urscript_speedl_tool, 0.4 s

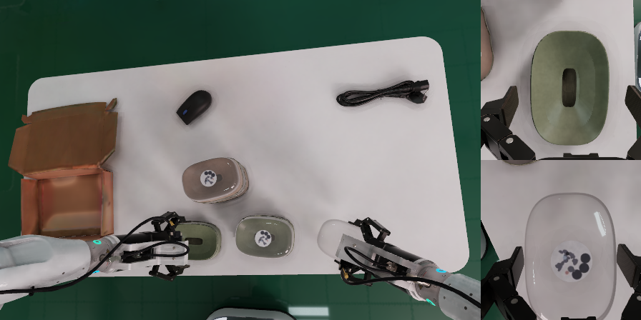R 117 853 -85, -42 89 17, 36 -1 93, 92. L -260 834 -92, 38 93 0, -1 0 -100, 103. Camera 894, -15 98 14, 99 16 0

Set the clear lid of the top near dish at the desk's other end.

speedl(in_tool([0.002, 0.000, -0.003, 0.00, 0.00, 0.00]), a=5) # right
rq_move(58) # right
speedl(in_tool([0.000, 0.001, -0.003, 0.00, 0.00, 0.00]), a=5) # left
rq_move(0) # left
